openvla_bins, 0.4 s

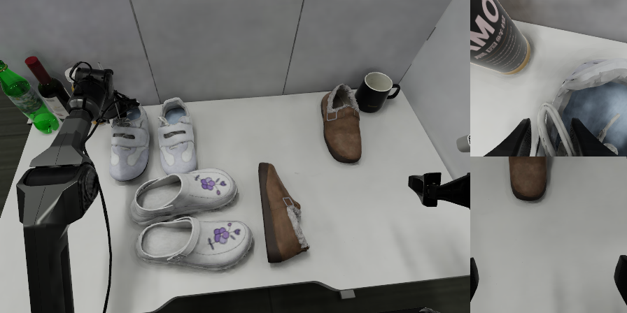R 374 43 522, -4 -12 99, 100 -4 4, 101. L -343 -111 823, -21 21 95, 93 -24 26, 28. Camera 712, 0 -54 -84

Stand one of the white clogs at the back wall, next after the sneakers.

98 98 134 123 105 94 254 128 127 127 129 128 128 80
